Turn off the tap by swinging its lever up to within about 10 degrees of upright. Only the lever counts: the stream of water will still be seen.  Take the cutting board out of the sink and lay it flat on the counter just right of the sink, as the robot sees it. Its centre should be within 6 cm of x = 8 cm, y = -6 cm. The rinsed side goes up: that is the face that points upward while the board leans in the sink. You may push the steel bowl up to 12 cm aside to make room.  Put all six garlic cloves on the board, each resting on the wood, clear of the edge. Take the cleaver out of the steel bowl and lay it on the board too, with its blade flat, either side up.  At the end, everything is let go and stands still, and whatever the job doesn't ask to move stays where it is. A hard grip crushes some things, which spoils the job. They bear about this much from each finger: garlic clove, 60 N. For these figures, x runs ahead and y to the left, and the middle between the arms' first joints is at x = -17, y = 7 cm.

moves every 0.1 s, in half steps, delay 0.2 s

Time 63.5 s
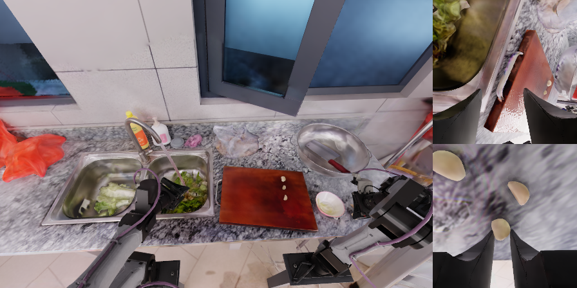C549 R647698322494599516600506500018 L466676339534554577548420535049

R469372537509526485490
R424402546507544489490
R382436548505564492490
R366460543504580496490
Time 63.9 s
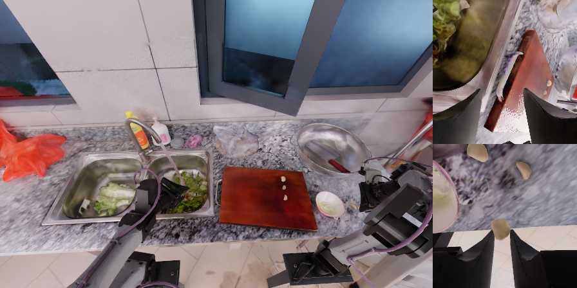C549 R641678326499599517600502494018 L466676339534554577548420535049

R355490534502590500490
R357508532500596500490
R361520534500600500490
R364526537502604498490
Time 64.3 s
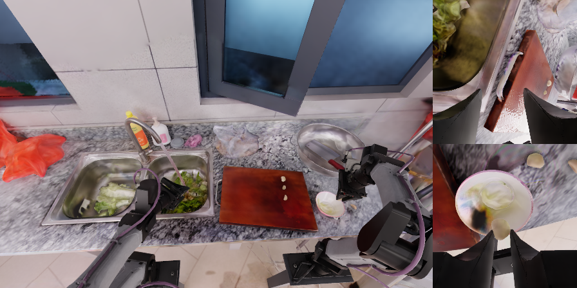C549 R616674334505599516594501465018 L466676339534554577548420535049

R374534538504602496490
R382546538504600494490
R427564528504578494490
R466576517504556494490
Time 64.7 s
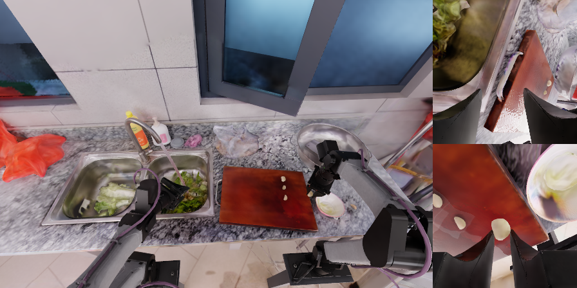C549 R593679340511599511573500432018 L466676339534554577548420535049

R499560506502536494490
R504544498501520494490
R506520501501510494490
R506510499500506496490
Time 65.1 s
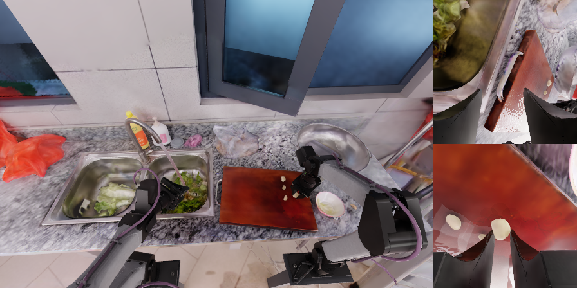C549 R589690342514598511556501417018 L466676339534554577548420535049

R506506499
R504504498
R504502500
R504502500
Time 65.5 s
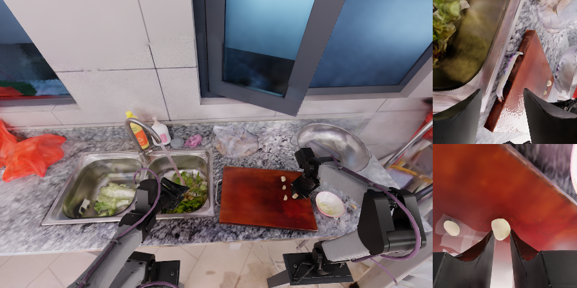C549 R589691342514598510555501416018 L466676339534554577548420535049

R504502500
R504502500
hold
hold
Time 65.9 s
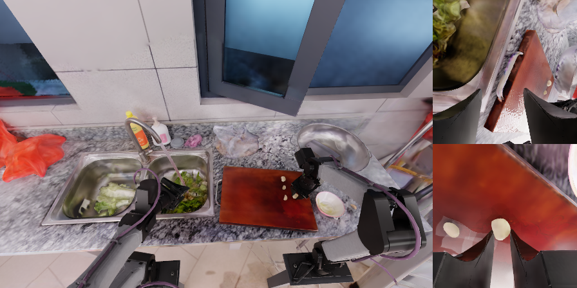C549 R590691342515598510554501416018 L466676339534554577548420535049

hold
hold
R498502500498498500520
R498500500500498500520
R500500500500500500517
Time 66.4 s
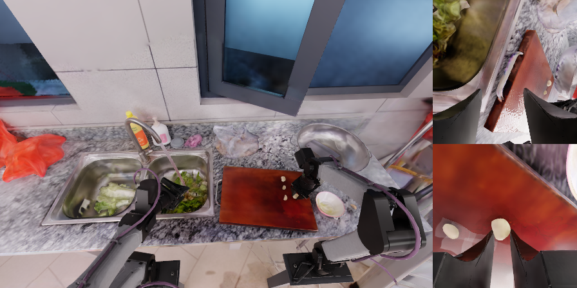C549 R590691342516598510554500416020 L466676339534554577548420535049

hold
hold
hold
hold
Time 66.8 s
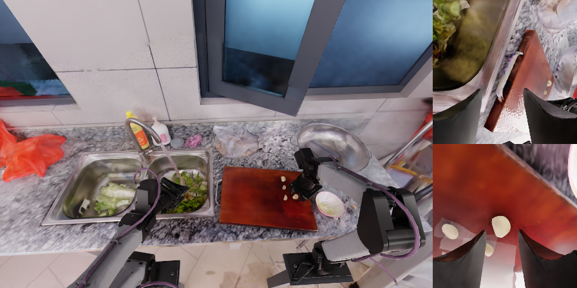C549 R590691342516598510554500416037 L466676339534554577548420535049

R508462501500502502500
R518426502500504504500
R557406515503518514505
R589400536510530523505
R614414530507536531500
R616428524505534537500
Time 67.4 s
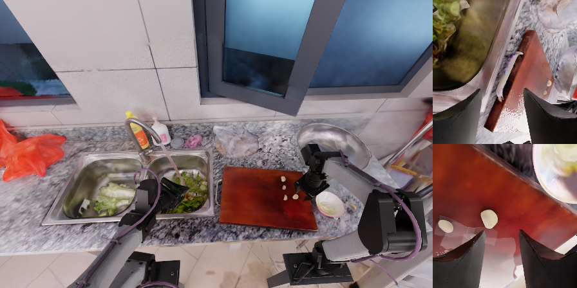C549 R599682341513599503544497410042 L466676339534554577548420535049

R621450518503534540500
R621462514503534540500
R624476508505534541500
R626486505507534539500
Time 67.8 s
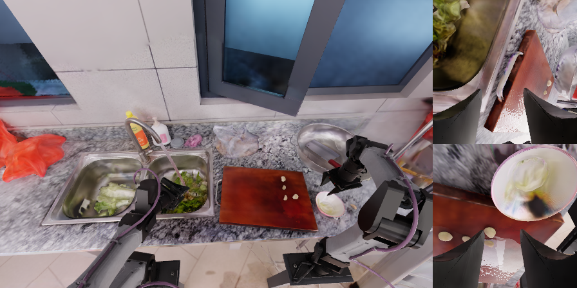C549 R623674341496600499517499401042 L466676339534554577548420535049

R627500499509536537500
R629510497509536535500
R584538503510528529500
R543562510510520521500
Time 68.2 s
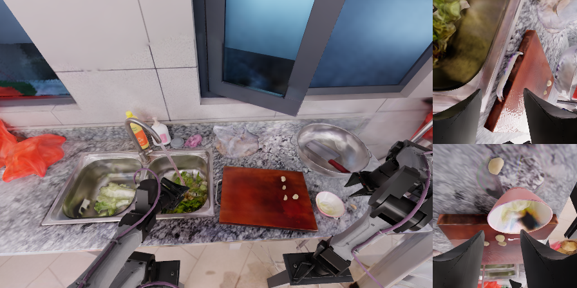C549 R646675337477597499492497400042 L466676339534554577548420535049

R495568516509510513500
R463570515507504513500
R463546509503504512500
R473516510503502510500
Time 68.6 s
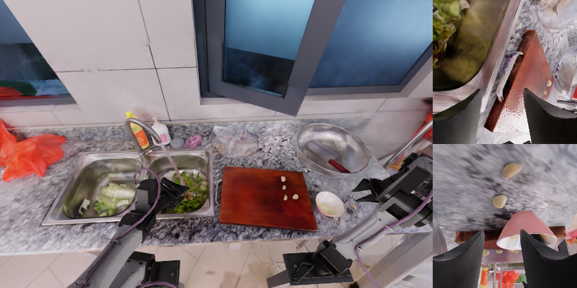C549 R651688337472596503484499401042 L466676339534554577548420535049

R489500511505504506500
R493498509506504504500
R491498509506502504500
R491498509506502504500
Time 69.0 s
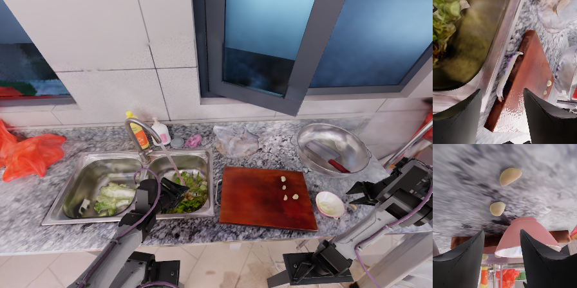C549 R649690337470595503484498401042 L466676339534554577548420535049

R495496508504502504500
R496496506
R498498504
hold
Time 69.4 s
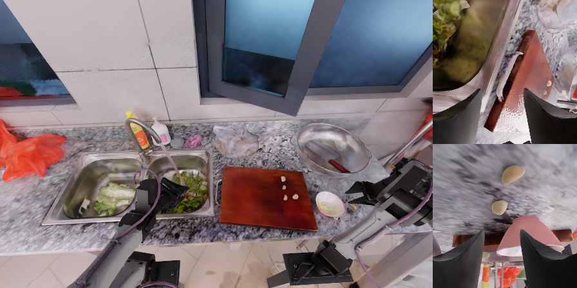C549 R648690338468595505483499401042 L466676339534554577548420535049

hold
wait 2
R494522503
R486544505
R476552502
